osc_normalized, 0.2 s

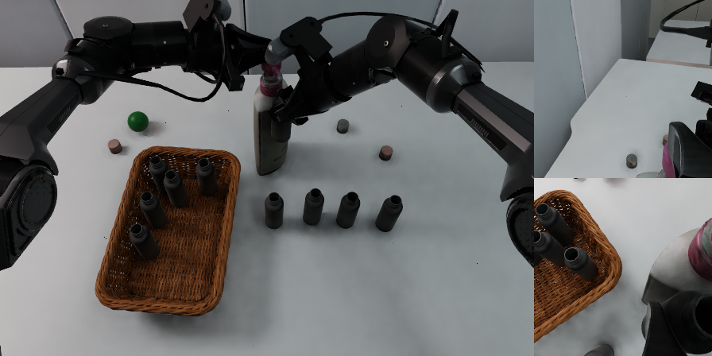R 459 -18 199, 31 57 -76, 75 -64 -17, 30. L 503 8 274, 33 -90 -28, -94 -34 0, 9. Camera 3 2 696, 55 1 -84, 0 -100 -1

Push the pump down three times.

[0.001, -0.002, -0.001, 0.000, 0.000, 0.000, 0.61, 0.000, 0.000, 0.000, 0.000, 0.000, 0.000, 0.83]
